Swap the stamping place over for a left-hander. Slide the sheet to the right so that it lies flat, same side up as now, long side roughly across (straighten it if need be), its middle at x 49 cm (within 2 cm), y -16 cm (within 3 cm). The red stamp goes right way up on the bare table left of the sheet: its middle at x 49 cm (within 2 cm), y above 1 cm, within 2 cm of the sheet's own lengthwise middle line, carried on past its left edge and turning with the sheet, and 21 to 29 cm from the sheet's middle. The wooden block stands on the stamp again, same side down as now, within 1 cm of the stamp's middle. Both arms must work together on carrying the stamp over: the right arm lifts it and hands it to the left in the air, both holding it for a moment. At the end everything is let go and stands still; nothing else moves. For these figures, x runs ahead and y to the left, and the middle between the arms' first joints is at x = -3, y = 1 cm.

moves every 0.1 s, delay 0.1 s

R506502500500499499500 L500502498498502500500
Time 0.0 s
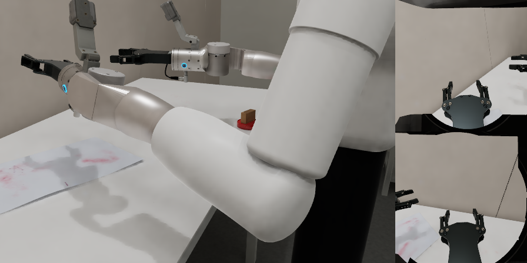C520 R447535496400497508508495600073e594542477 L419531448438492578575524562073e516543337

R511504501500498499500 L501503495497503500500
R523508502501495497500 L501506490494505499460
R532511502501493496500 L502508487492508499460
R525508503501496497500 L499505488493506500465
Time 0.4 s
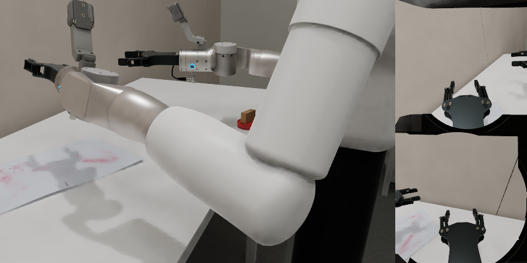C520 R453538496400500502502495600073e599540479 L421534446444498583579526555052e515541333

R525509502501496497500 L499504488493505500484
R531509500501493497500 L502507488492508499494
R536513503501493495500 L500508485491509500500
R522508502500496497500 L498504490495504500500
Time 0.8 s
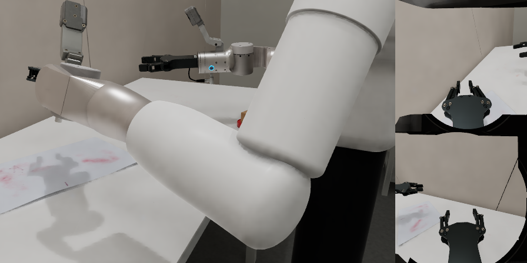C520 R465542496400505494494494600073e610534482 L422537441453508588585531543027e512537327

R522507502501496497500 L499504490495504500500
R529509501501494497500 L502508488492507499500
R535512503501493496500 L500510484490508499500
R522508502501496497500 L499505491494505500500
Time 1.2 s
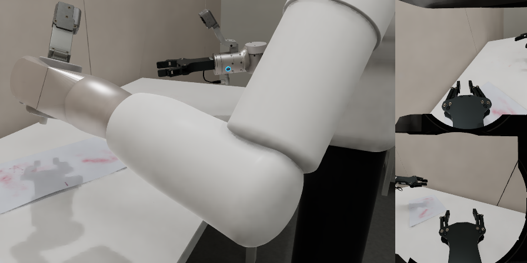C520 R476545497401509486486493599073e619528484 L422540437461517591589533532027e508533322

R522508503501496497500 L499505491494505500500
R529509501501493497500 L502509489492508499500
R535514503501493495500 L500509484491508499500
R522510503500497496500 L499505490495505499500
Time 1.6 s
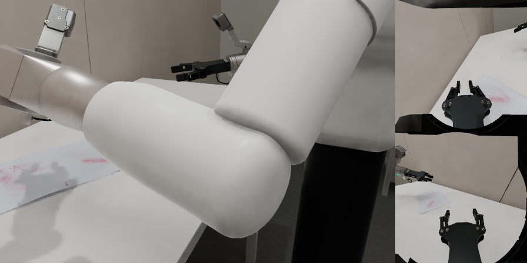C520 R486549497403513478477493597073e626522486 L423544433471527592592535519027e505529319

R523509503501496497500 L500505491495505500500
R530510502501494497500 L502509489492508499500
R536515505501494495500 L500510485490508499500
R522510503500496496500 L498504491494504500500
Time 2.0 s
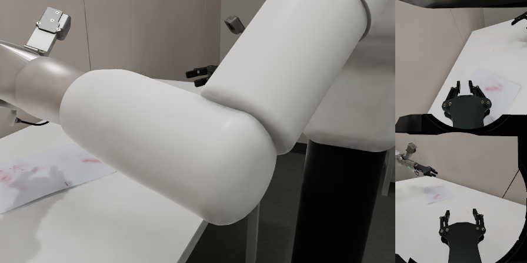C520 R497552497406518471470494595073e631516487 L424547428481536591594534506027e501525318

R522509504501496496500 L499505491495505500500
R530510502501494496500 L502509488492508499500
R536514504501493495500 L500509484491508499500
R522510504500496497500 L499504491495505500500
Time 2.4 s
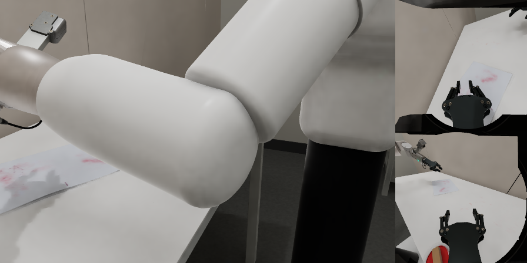C520 R508556498410523464462495592073e635510487 L425550424490545588594533494027e498522318

R522509504501497497500 L499506491494505500500
R530510502501494496500 L502509488492508499500
R536514504501493495500 L500508486491508499500
R522509504501496497500 L499504491494504500500
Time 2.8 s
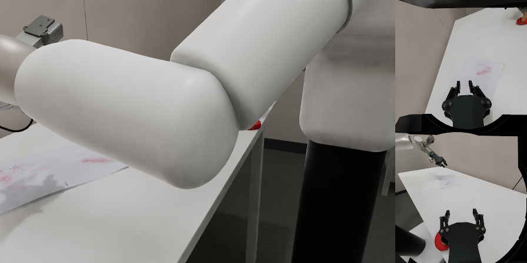C520 R519560498414528457454496589073e637506488 L426553419499554584593531481027e494519319

R522509503500497497500 L500504492495505500500
R529510502500494497500 L502509487492508499500
R536514504501493495500 L500509486491509499500e486482503
R522508504501496497500 L499504492495505500500e489484499
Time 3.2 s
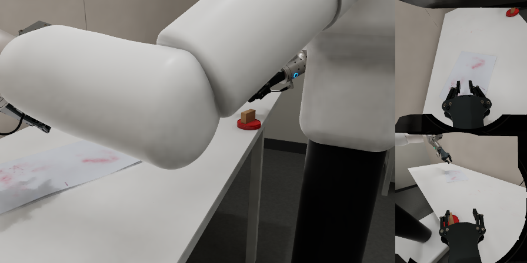C520 R530564499419531450447497585073e639503489 L426556415508562578591527469027e491515321

R522508503501496497500 L499507487492506500500
R529510502501494496500e500484511 L502512483489510499500
R525509504500496496500e499482513 L500508488492508499500
R518508501500497497500 L500508487492508499500e487482508
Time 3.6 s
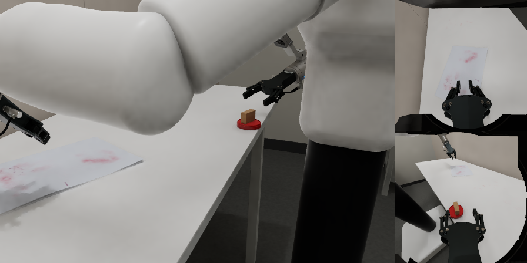C520 R540567500424535446442499581073e639499491 L427560410517571569587522456027e486509323

R515507500500497498500 L503513481488512499500e482469508
R510504500e497488510 L501513477486512499500
R504502501e497486512 L499511480488510499500
R502502499 L499509483490508500500
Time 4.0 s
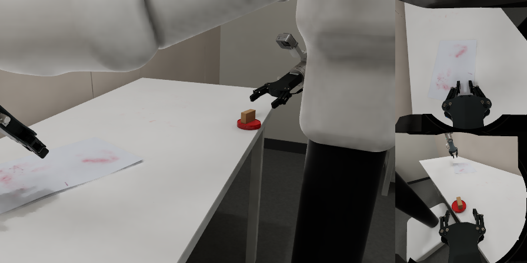C520 R544569500426537443439500579073e639495494 L429565403528579555580513441027e480500327

R501502500 L498505489493504501500
L499504491495504500500
Re497490508 L501505492495505499500e493483511
Re496489509 L499505490494504500500
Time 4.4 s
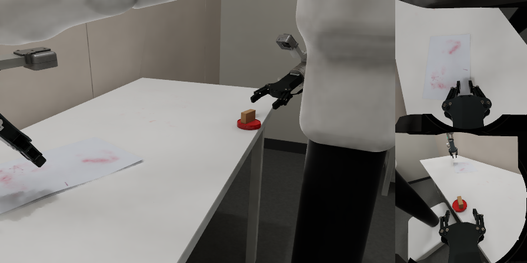C520 R544569500426537443439500579073e638493496 L429567400533583546575507434027e476492331

R502501499 L499504491495504500500
R502501499 L500504493496504500500
L499504492495504501500
L500504493496504500500
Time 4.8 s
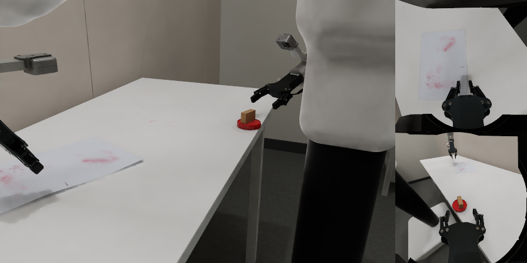C520 R545569500427537443439500579073e637491498 L429569397535585538571502430027e474487335

Re498494505 L500502496497502500500
Re498494505 L498501496
hold
hold
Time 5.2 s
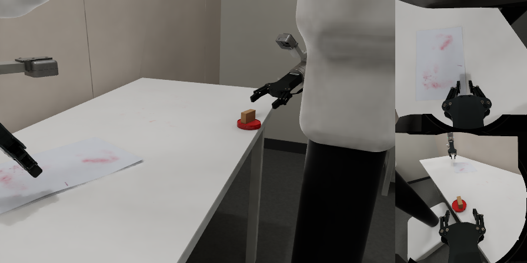C520 R544569500426537443439500579073e637490499 L429570395536587535570500428027e473484338

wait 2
R498504498 L500506498
R496508495 L500512497
R492516492 L500521496
R491519490 L500524496
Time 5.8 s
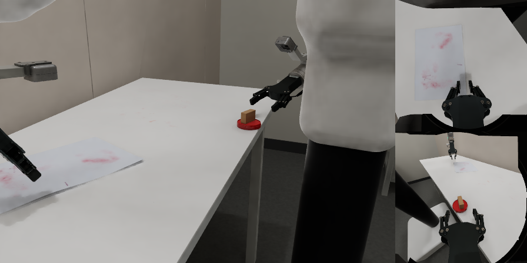C520 R543572498427537443439500579073e636491499 L429572395535587535569501428027e473485338

R492515492 L501520496
R492511493 L501514498e499501507
R492510494 L501511499e499498507
R493509495 L499509497
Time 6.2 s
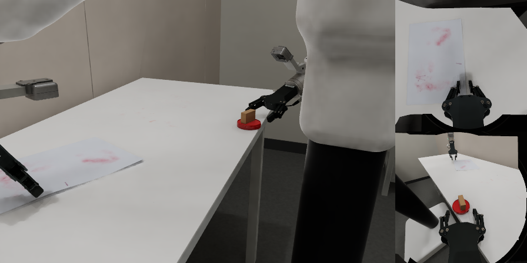C520 R540577494427537443439500579073e634495499 L429579394536586535570500428027e473488341

R495507497 L499505498
R495504498 L501504500
R494503497 L501504500
R493502496 L501504500
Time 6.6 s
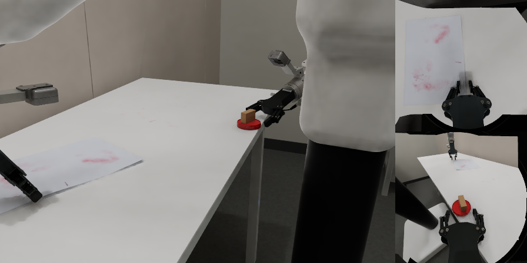C520 R538580493427537443439500579073e634498499 L428581394536587535569500428027e473489343

R494502496 L501504500
R495502497 L501503500e499495504
R496501497 L501502500e499494504
R497500498 L499501496
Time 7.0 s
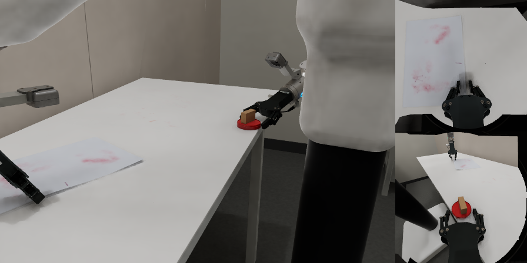C520 R536580491427537443439500579073e633499499 L429582394536586535570500428027e473489344

hold
hold
hold
R499500500500500500477 L500501500501499500474
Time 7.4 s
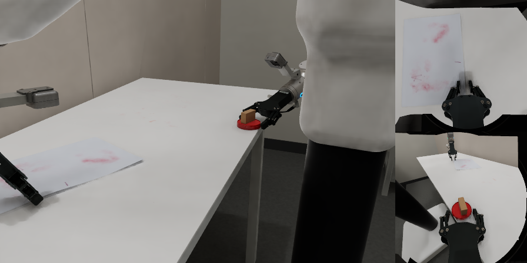C520 R536580491427537443439500579073e633499499 L429582393536587534569500428027e473488344

R499500500500500500477 L500501500500499500474
R500500500500500500486 L501502500500500500485
R500500500500500500488 L501502501500500500493
R500500500500500500488 L501502500500500500493
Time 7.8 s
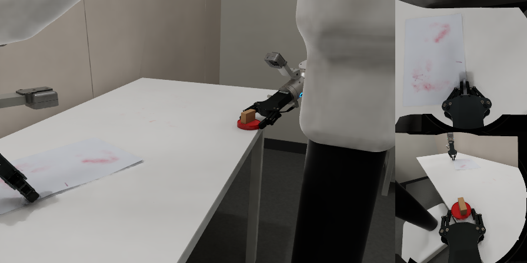C520 R536580491427537443439500579064e633499499 L428582394535587535570501429008e473488344

R500500500500500500488 L502502500500500499493
R500497500 L502501500
R500493500 L502500500
R498486500 L505499507
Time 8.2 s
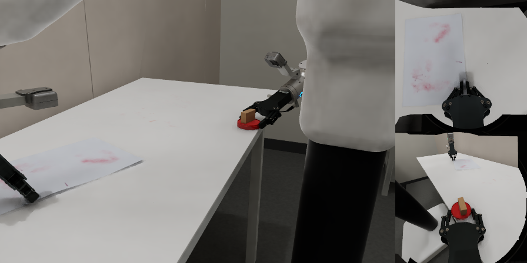C520 R536580491427537443439500579064e633499499 L428582394535587535570500429008e473488344

R496481500 L509498512500498500493
R488481498500497500490 L514498522500496500493e499484494
R481484496500495500490 L519498527500496500493e499484496
R483488497501496501490 L516499520
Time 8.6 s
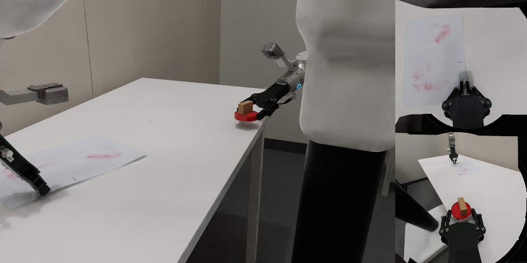C520 R532573491428537442437501578064e633495501 L432582400533586537573501432008e473484342

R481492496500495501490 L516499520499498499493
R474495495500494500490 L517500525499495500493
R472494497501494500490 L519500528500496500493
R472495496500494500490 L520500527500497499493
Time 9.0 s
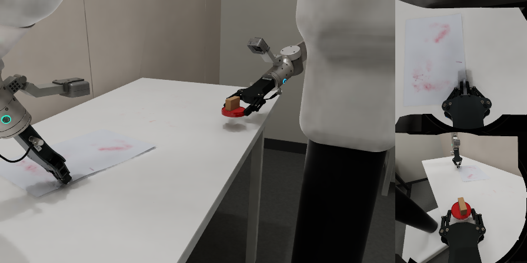C520 R523570489432537437432500573064e628497505 L438581410531587538577500436008e472481342

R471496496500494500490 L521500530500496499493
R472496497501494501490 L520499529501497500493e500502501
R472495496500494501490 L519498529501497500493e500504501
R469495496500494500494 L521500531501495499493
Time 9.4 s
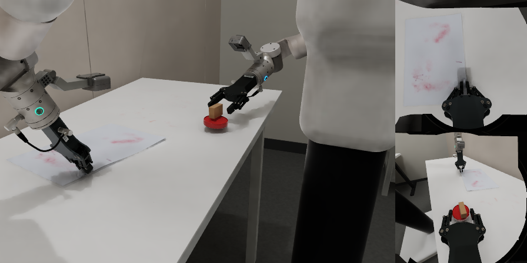C520 R513569486438537431426501567054e620504508 L445581421529587540581501441008e472480343

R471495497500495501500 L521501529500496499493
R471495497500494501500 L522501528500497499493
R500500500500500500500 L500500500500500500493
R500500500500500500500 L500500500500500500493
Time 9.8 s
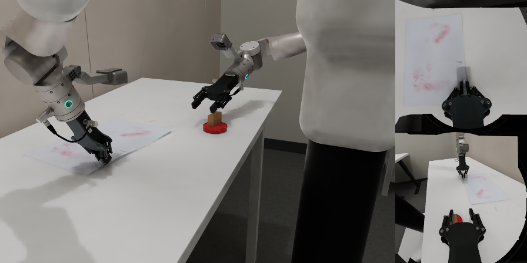C520 R503567485443537427421500562051e611511509 L452581431527586542584501445008e472480346

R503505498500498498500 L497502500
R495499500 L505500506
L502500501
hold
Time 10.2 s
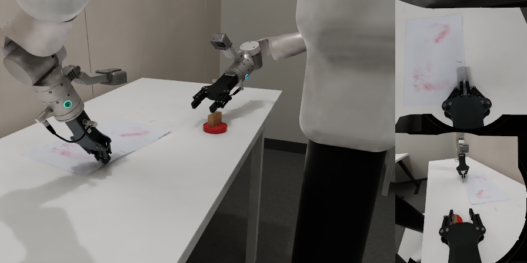C520 R503568484444537426421501561051e611511509 L451581431526587542584501446008e472480346

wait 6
R503500502 L503500504
R506500503 L506500509500499500493
R513501508500500499522 L513500520500497500493
R519502512500500499522 L518501527500497500493
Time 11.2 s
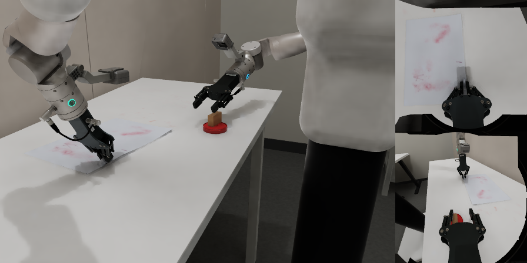C520 R505568485444537426420501561055e612510509 L452581433525587543585501448008e472480347

R522502515501500500514e508479508 L522500531500497499493
R522502515e507477509 L522500532500496499493
R519504513 L519500527
R517504510 L519500526500498500493
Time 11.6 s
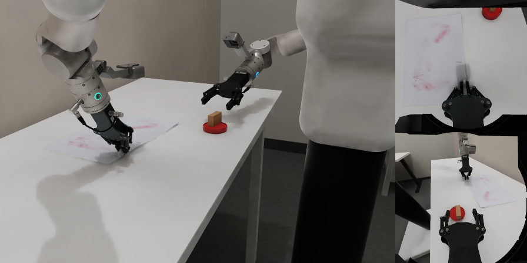C520 R512568491444537426420499560072e614504511 L460581445523587544588500453008e472481352

R515502510 L517501527500497500493
R514501509 L519500526501498500493e501511512
R508501505e500487506 L511500515e501509506
R505501503e498487507 L510500512500498499493
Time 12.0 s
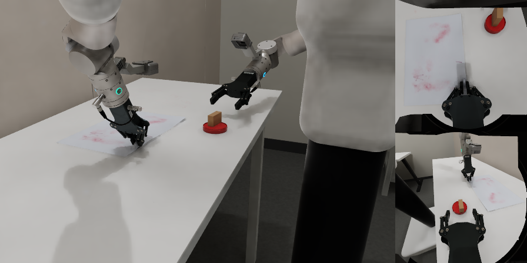C520 R518568494444537426420500560072e616501512 L466581454521587545590501456008e472484357

R504501503 L508500513
R503500503 L509500514
R502500503 L506501511500499500493
R503501502 L505501508
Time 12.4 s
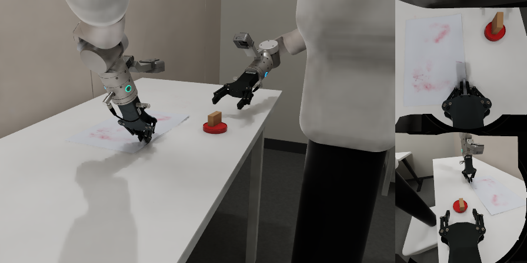C520 R519568494444537426420500560072e615498514 L469581459520587545591500458008e472485360

R502500502 L505500506
R502500501e498492504 L504500506500499500493
Re497491505 L504500507
L505500507500499500493
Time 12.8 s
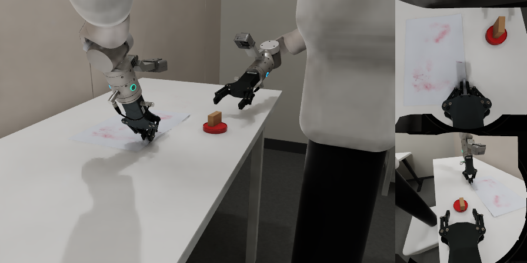C520 R520568495444537426420500560072e615496514 L470581462520587546592500460008e472486362

L504500506
R499499501 L503501503
R499499502 L502501501
R499500501
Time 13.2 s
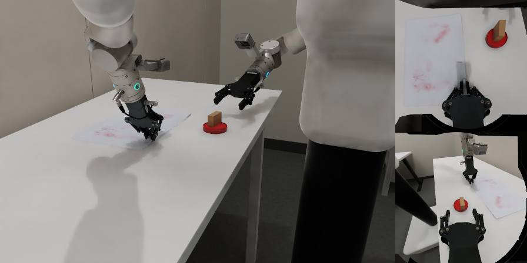C520 R520569495444538426420500560072e614495515 L472581463519587546592501461008e473486363

hold
hold
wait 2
R499505497
R497509494
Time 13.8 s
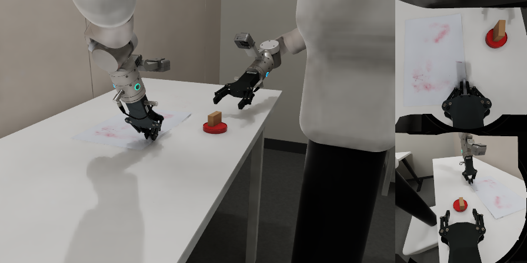C520 R520569495444538426420500560072e614496514 L472581463519587546592501460008e473486363

R493516490
R490519488
R492515490
R492511492
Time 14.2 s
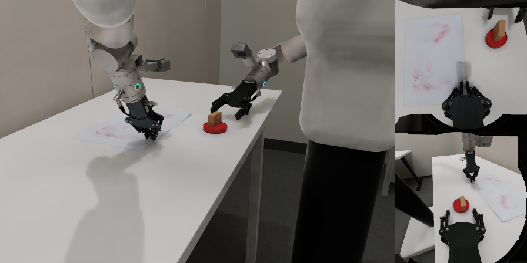C520 R517575491444538426420500560072e613502513 L472581463519587546592501460008e473486363

R493510492
R493508492e495504500
R495506495e495501502
R496504496
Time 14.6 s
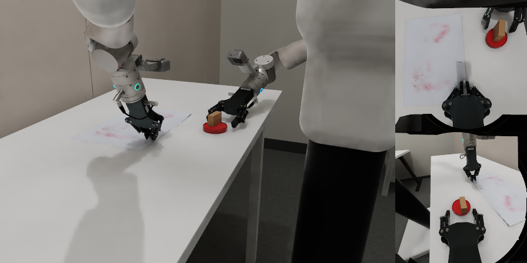C520 R515579487444538426420500560072e611506512 L472581463519587546592501460008e473486363

R496503495
R495502494
R496501494
R496500495
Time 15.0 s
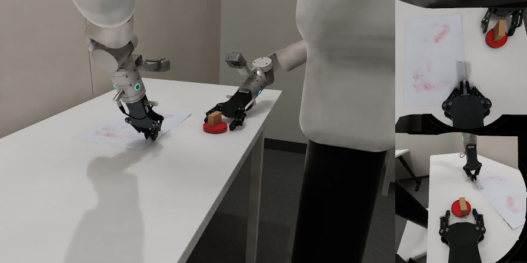C520 R513580486444538426420500561072e611507512 L472581463519587546592501460008e473486363

R496501495
R498500496
R500500498
hold
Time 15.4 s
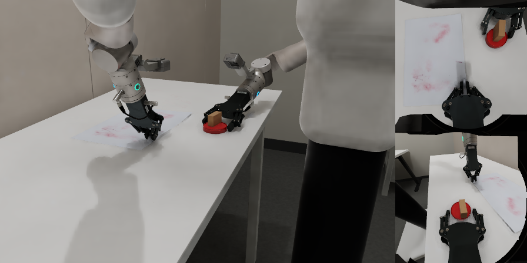C520 R512580485444537426420500561072e610508511 L472581463519587546592501460008e473486363

hold
hold
R500501499500500500478 L500500500500500500519
R500501499500500500478 L500500500500500500519
R500500499500500500486 L500500500500500500515
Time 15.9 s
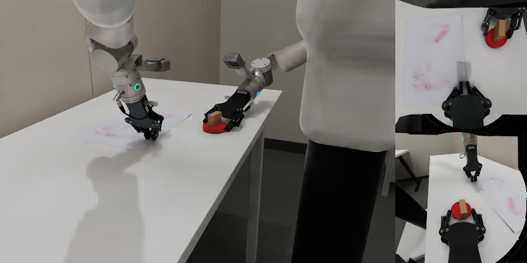C520 R512580484444537426420500561064e610508511 L472581463519587546592501460017e473486363

R500500499500500500487
R501501500500500500487
R501501500500500500487
R501501500
R500501500
R500501500
L500497500
R501501500 L500493500
R501497500 L500488501503500499540
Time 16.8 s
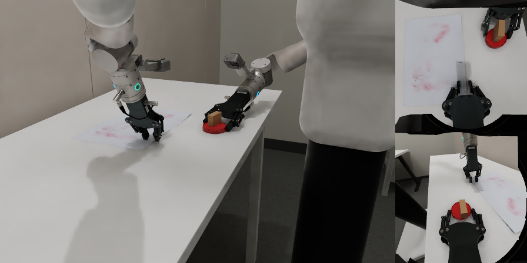C520 R512580484444537426420500561064e610507511 L472581463519587546592500460026e473486363

R500494500 L499484502506500498540
R498487500 L499483503509501496535
R496481499 L499483504512502494516
R489479498500499500490 L499486504514501493506
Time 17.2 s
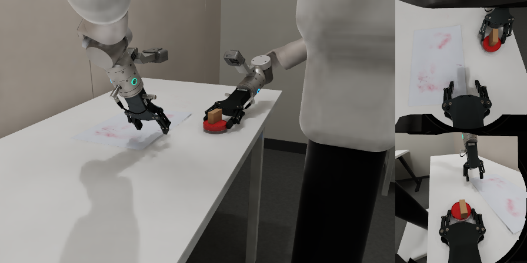C520 R512577484444538426420500561064e611506512 L472575465524581554591500459069e472486358

R483479497500498500490 L499489503515501493500
R472480497500496501490 L500490504516501492500
R466484497500495501490 L499491504515501492500
R462487497500495502490 L499491503515501492500
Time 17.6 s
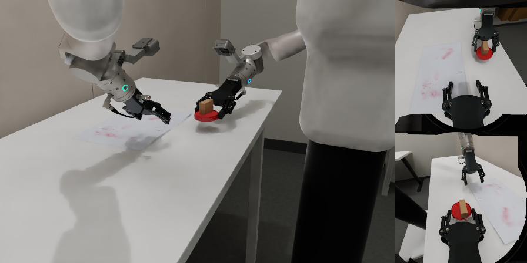C520 R505571483448539424418501557064e607506513 L473570467534564569590500456072e473491352

R462488498500495502490 L498490504515501493500
R475491500500497501490 L498496501509500496500
R477492500500498501490e478502504 L498497501506500496500e504513496
R477494499500497500490e475501504 L499495502507500496500
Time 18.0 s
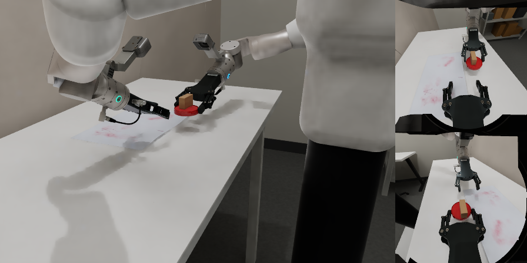C520 R493568482452538421415500552064e597513513 L473566468540548578589500454072e474497349

R475492497500496501490 L498496502507500497500
R485495499 L499498500504500498500
R488496500 L499498501
R489497500500499500490 L500498501502500499500
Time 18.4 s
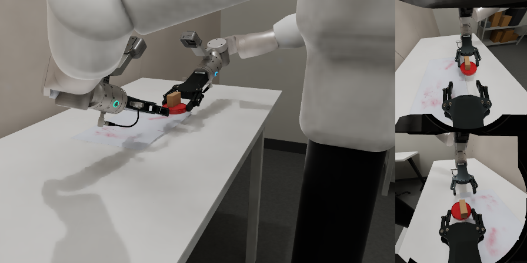C520 R486566482454538419413500549064e589514514 L473565469542540581589500454072e475501349

R488495499e485495504 L500498501
R489496500500498500490e486492506
R491497501 L500498501501500499500
R493496500
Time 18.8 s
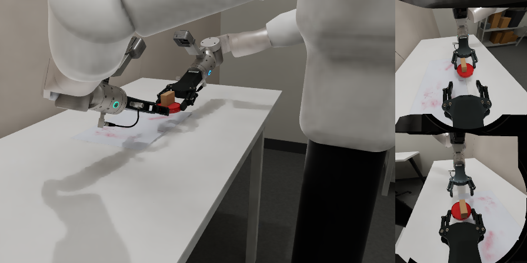C520 R482566481456538418412500547064e584513514 L473565469542538582589500454072e475501349

R494496499
R493497499499499500490
R493497499e489494503
R495498500e494493504
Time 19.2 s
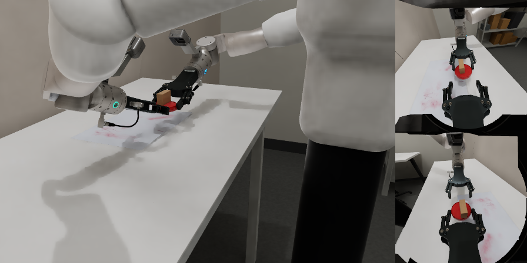C520 R479565481457537418411501546064e581513514 L473564469543538582589500454072e476502349

R498499502
R499499501
R498498501
R498498501
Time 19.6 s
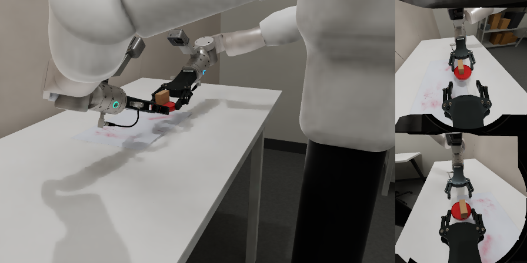C520 R479565481458538418411501546064e580512515 L473564469543538582589500454072e476502349

R499498501
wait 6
L502501504
L504501509
L505501514
L505501514
L505501512
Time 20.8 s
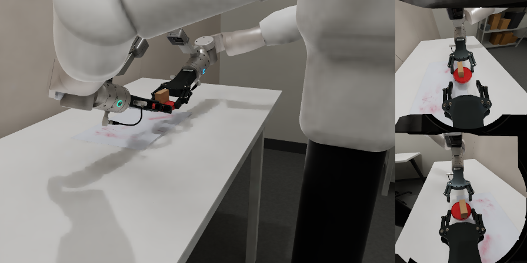C520 R479564481457537418411501546064e580511515 L475564473543538582589500454072e476502352

L503501508
L502501507
L502501507
L503501507
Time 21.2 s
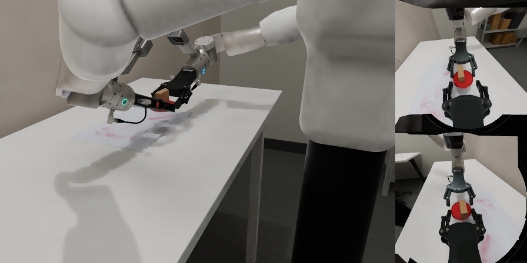C520 R479564481457537418411501546064e580511515 L476565477543538582589500454072e476503355

L502501506
L502501506
L502500505
L501500503
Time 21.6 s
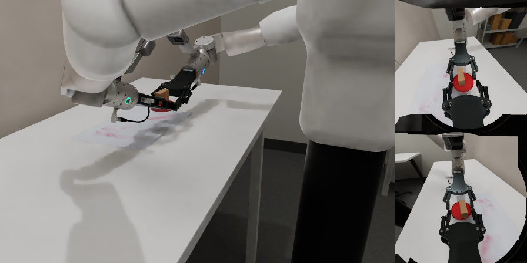C520 R479564481457537418411501546064e580511515 L477565479543538582589500454072e476503356

hold
L500500501501500500478
L500500501501500500478
L502500501500500500485
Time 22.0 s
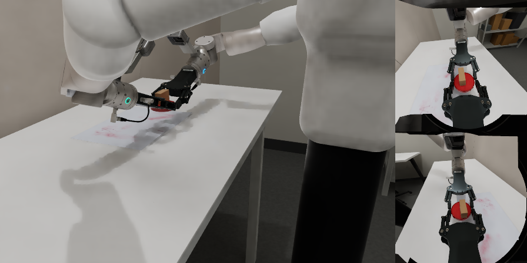C520 R479564481457538418411501546064e580511515 L477565479542537583589500454065e476503357

L503501501500500500487
L503501501500500500487
L503500501500501500487
L503500501
L503500501
L503500500
